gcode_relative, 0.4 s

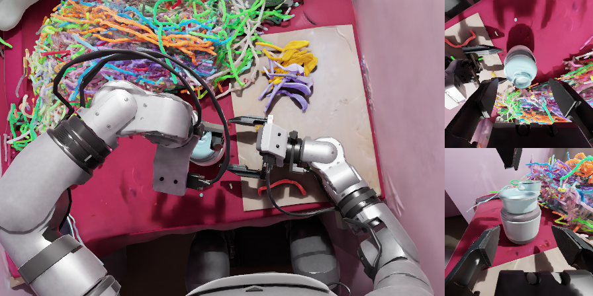R 257 25 54, 25 96 -13, 96 -26 -7, 80. L 260 80 137, 2 0 -100, 30 95 0, 80. Camera 156 -17 718, 14 8 -99, -10 -99 -10

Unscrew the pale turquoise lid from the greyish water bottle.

T1 G91 G1 X-0.1 Y3.9 Z-3.6 A-3.1 B-1.2 C2.6 S79.8
T2 G91 G1 X3.9 Y-5.0 Z-3.0 A1.0 B1.4 C-1.2 S79.8
